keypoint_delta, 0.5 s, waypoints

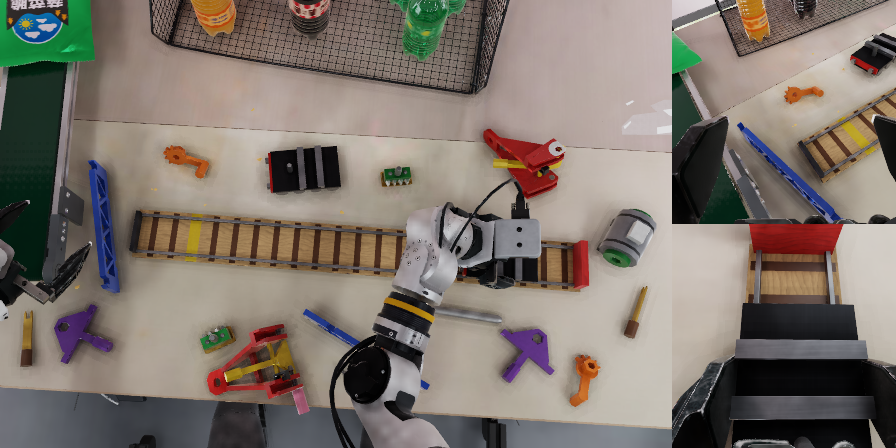R 246 823 172, 70 71 -6, -8 0 -100, 64. L -324 658 172, 45 39 80, 83 14 -54, 82. Camera 850, 0 97 26, 100 0 0

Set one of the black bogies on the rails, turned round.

R501478499497500458504499540 L500500500
